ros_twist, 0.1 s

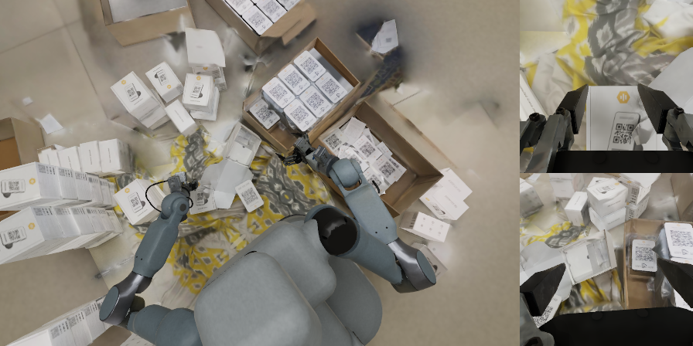R 292 -339 372, 78 20 -60, 24 -97 -1, 101. L 456 74 171, 37 -18 -91, -44 -90 0, 55. Camera 148 -107 1424, 10 -8 -99, -63 -78 0

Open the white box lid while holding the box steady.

right_twist: {linear: {x: 0.000, y: 0.000, z: 0.000}, angular: {x: 0.00, y: 0.00, z: 0.00}}
right_gripper: {position: 0.101}
left_twist: {linear: {x: 0.024, y: -0.009, z: -0.115}, angular: {x: 0.24, y: 0.50, z: 0.00}}
left_gripper: {position: 0.054}
